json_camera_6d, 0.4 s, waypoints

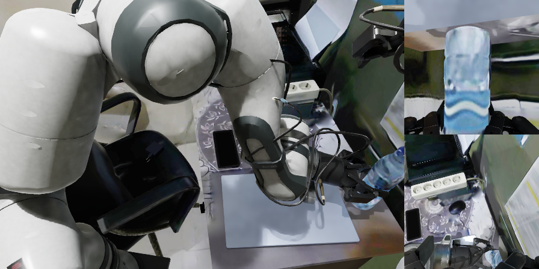R 333 -125 474, 15 19 97, 98 9 -17, 89. L 441 122 651, 97 26 -1, 21 -75 63, 56. Camera 712, -9 -66 -75
{"right": {"position": [0.333, -0.125, 0.474], "rotation": [0.120, -0.978, 0.172, 0.981, 0.090, -0.174], "gripper": 0.089}, "left": {"position": [0.441, 0.122, 0.651], "rotation": [-0.155, 0.611, 0.776, 0.209, -0.748, 0.630], "gripper": 0.056}}

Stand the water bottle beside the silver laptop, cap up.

{"right": {"position": [0.333, -0.125, 0.474], "rotation": [0.120, -0.978, 0.172, 0.981, 0.090, -0.174], "gripper": 0.089}, "left": {"position": [0.439, 0.123, 0.653], "rotation": [-0.155, 0.611, 0.776, 0.209, -0.748, 0.630], "gripper": 0.089}}
